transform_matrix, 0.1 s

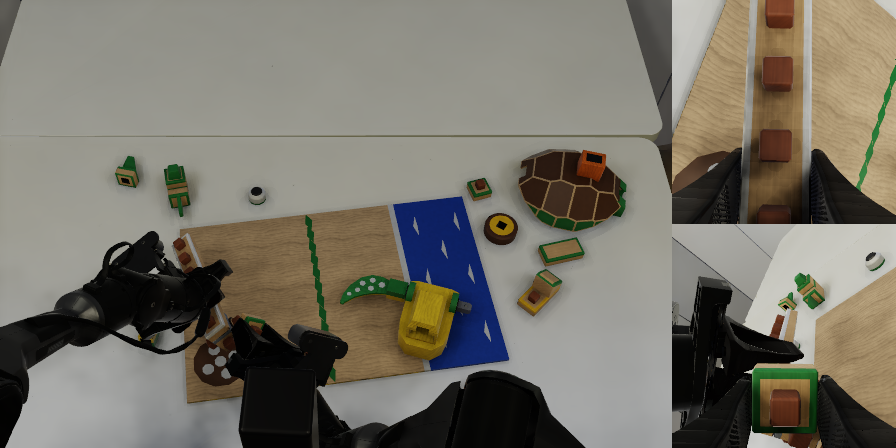R 251 102 138, 82 54 -19, 26 -64 -72, 30. L 316 178 99, 48 -22 -85, 47 -75 46, 31. Camera -239 -34 1082, 58 3 -82, 6 -100 0
right matrix: 0.509 0.259 0.821 0.251 -0.544 -0.643 0.540 0.102 0.667 -0.721 -0.186 0.138; gripper: 0.030
left matrix: 0.741 0.473 0.477 0.316 0.621 -0.752 -0.220 0.178 0.254 0.459 -0.851 0.099; gripper: 0.031

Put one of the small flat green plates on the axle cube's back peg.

right matrix: 0.505 0.270 0.820 0.257 -0.541 -0.641 0.544 0.108 0.672 -0.719 -0.177 0.134; gripper: 0.000
left matrix: 0.653 0.545 0.526 0.319 0.725 -0.650 -0.226 0.183 0.219 0.529 -0.820 0.109; gripper: 0.000
